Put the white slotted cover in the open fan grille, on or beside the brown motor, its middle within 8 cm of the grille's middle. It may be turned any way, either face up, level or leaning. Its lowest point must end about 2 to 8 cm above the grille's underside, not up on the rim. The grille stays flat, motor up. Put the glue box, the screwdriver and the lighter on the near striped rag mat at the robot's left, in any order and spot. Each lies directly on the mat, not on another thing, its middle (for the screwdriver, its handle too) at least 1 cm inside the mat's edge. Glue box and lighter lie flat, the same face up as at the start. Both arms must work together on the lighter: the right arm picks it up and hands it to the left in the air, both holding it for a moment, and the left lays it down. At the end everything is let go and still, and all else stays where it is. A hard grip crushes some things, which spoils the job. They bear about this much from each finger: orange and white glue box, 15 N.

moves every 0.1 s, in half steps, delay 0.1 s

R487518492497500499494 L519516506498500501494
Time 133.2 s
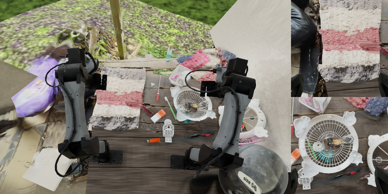C560 R577660348504588547600500491098 L441661358504588547600498493098

R471534483495500498494 L539532514496502501494
R443568465490500495492 L575562527492502501488
R424584450489502491495 L597578536492498501488
R417596442490504489500 L609588547492494503488
R422600444492510488500 L610594555492490503488
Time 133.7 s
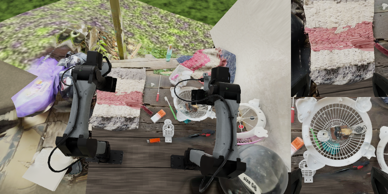C560 R568672343503592540600498496089 L452670360507591541599498487083

R430602450492514488500 L608594562492488503488
R432606456494518487500 L608596562492488503488
R434608457494520487500 L610594562494488502488
R435612459494520489500 L613596558494490502488
R438614462494522489500 L614596556494490502488
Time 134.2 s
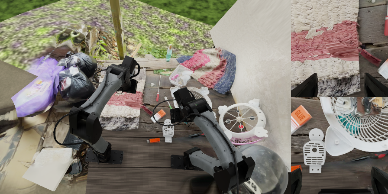C560 R547698329509596527599490503089 L479693370505595530599499484059

R438620466492520488500 L617594557494492502488
R449604475494520489500 L620584560496492501488
R461584484497518492500 L623580561497492499490
R478544497506516498500 L621580558496494499495
R492518503506512500500 L618586553494494502500
